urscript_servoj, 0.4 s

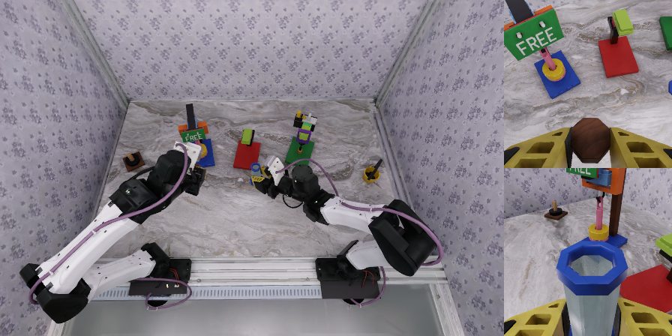R joints 40 78 27 36 -17 -5, 272 -13 162, 53 81 -25, 84 -54 0, 27. L joints -44 52 60 -50 -19 -12, 236 166 261, 73 -22 -64, -34 -94 -6, 24. Camera -169 -1 957, 50 0 -86, 0 -100 -1
servoj([0.6948, 1.3576, 0.4671, 0.6348, -0.2931, -0.0799]) # right
rq_move(182) # right
servoj([-0.7682, 0.9113, 1.0456, -0.8702, -0.3289, -0.2147]) # left
rq_move(189) # left

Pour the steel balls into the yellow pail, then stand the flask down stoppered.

servoj([0.6982, 1.3540, 0.4641, 0.6398, -0.2853, -0.0785]) # right
rq_move(215) # right
servoj([-0.9530, 0.9697, 1.0187, -0.7074, -0.4473, -0.2789]) # left
rq_move(220) # left
